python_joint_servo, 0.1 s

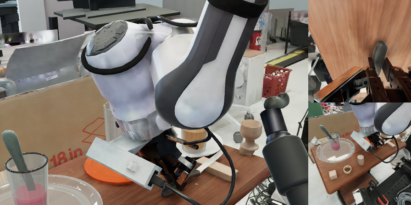R joints 6 28 -2 -127 -50 142 137, 521 -41 19, 1 -48 -88, 100 3 0, 20. Camera 72 489 434, 65 -68 -35, -72 -69 0
arm.servo_j([0.099, 0.481, -0.039, -2.218, -0.881, 2.485, 2.385])
arm.gripper.move(0.020)

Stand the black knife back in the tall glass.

arm.servo_j([0.100, 0.474, -0.036, -2.217, -0.874, 2.472, 2.377])
arm.gripper.move(0.000)
